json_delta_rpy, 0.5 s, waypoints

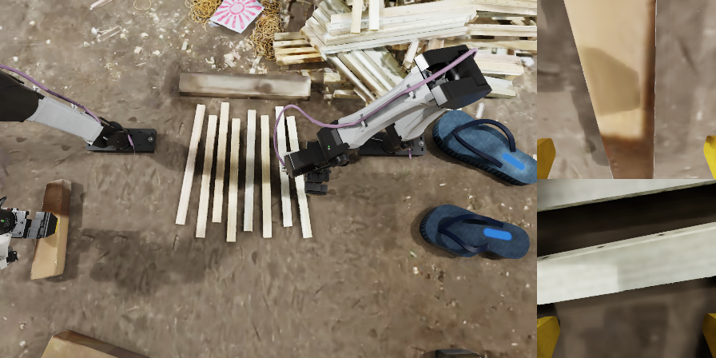R -87 -167 13, -1 4 -100, 100 -4 -2, 94. L -258 564 96, -1 0 -100, 3 100 0, 94. Camera -307 -29 873, 22 -1 -97, 1 -100 1

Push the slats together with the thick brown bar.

{"right": {"position": {"x": 1.8, "y": -6.5, "z": -3.4}, "rotation": {"roll": -1.6, "pitch": -0.7, "yaw": 0.6}}, "left": {"position": {"x": -4.5, "y": -3.6, "z": -20.3}, "rotation": {"roll": -0.5, "pitch": -1.2, "yaw": 3.1}}}
